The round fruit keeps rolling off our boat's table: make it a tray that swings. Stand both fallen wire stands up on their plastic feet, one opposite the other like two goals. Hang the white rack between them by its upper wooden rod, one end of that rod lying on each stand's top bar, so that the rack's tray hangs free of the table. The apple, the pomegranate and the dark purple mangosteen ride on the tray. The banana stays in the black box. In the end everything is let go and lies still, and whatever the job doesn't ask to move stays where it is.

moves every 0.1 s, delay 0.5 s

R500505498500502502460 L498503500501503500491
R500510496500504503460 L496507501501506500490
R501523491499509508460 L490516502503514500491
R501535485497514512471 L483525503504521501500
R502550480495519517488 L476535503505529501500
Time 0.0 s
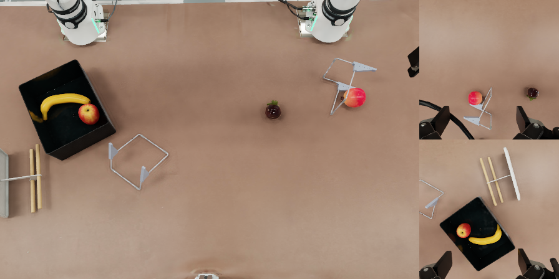C570 R345643336498600507400498502090e355592447 L616638340503600500400503492090e619590457

R503560478494523520493 L471542503506535502500
R503565478492525522500 L468546504507538503500
R503567478491525522500 L467547505507539504500
R502566478488525521500 L467547506507540506500
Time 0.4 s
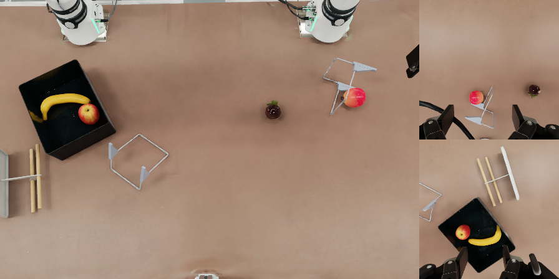C570 R345646335496600507400495507050e356592447 L615640341503600502400503499080e619590457

R501565478486525521500 L467546506506540507500
R500564478484524520500 L467546507506540508500
R500563478482523520500 L467546508505539508500
R501564479480522519500 L467545509505539509500
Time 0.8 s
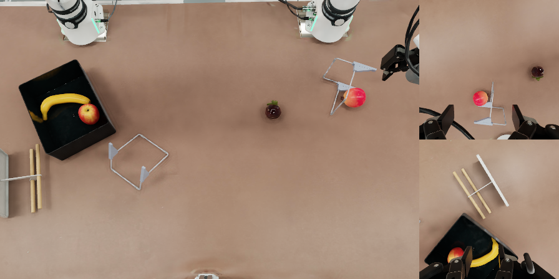C570 R346664328478597505407477530040e357593444 L608652343504600508406501533080e618590455

R501564479479522518500 L467545510505539509500
R501565479477521517500 L467545511505540510500
R499564479476520517500 L467546511505540511500
R496564479474518516500 L467546511504539511500
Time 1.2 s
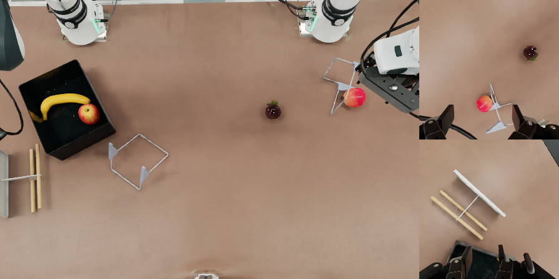C570 R346685322458591500425465556040e360595437 L599666345503599514427493568080e617591453

R494563479473517516500 L468546511504539512500
R493557480474514514500 L468546512504539512500
R492551481476512512500 L468545513503539513500
R493539481479509510500 L468546514503538513500
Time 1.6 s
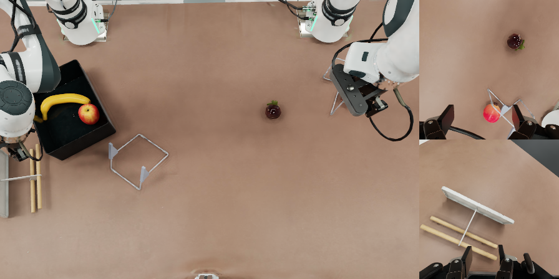C570 R347705316441580494447467578040e364600427 L590680348502598519461483590080e616591450

R493529481481507508500 L468546514503538514500
R495518482486505506500 L469546515502538514500
R496510484489503504500 L469546515502538515500
R497502486492501503500 L469547516501538515500
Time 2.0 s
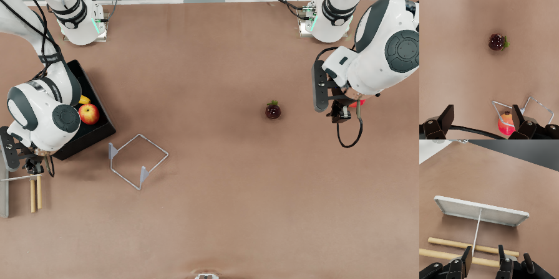C570 R346725313428568487466482592040e369609416 L582694352501597523502477597080e614592447

R498497489494500502500 L470547517501538515500
R499495491496500502500 L470547518500537515500
R499495492496500502500 L471547518500536515500
R500495492497499502500 L474544517500533514500
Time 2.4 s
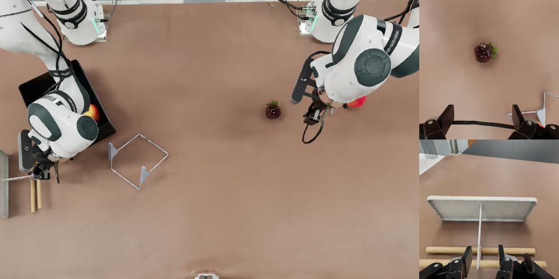C570 R344737311422560483475495597040e373616409 L573708356499596526542476588080e612594443

R499496493497499502500 L476540516500530514500
R500497494 L480533513499524512500
R500499496 L483527510499520510500
R500500497 L487518507499514508500
